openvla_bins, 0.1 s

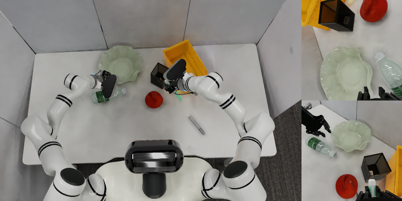R 84 -71 1242, -37 -5 93, 67 -70 23, 15. L -203 -98 1321, 21 -11 97, -35 92 18, 27. Camera 1313, -1 -34 -94

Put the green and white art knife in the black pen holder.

121 110 119 143 112 133 45 128 128 128 128 128 128 113
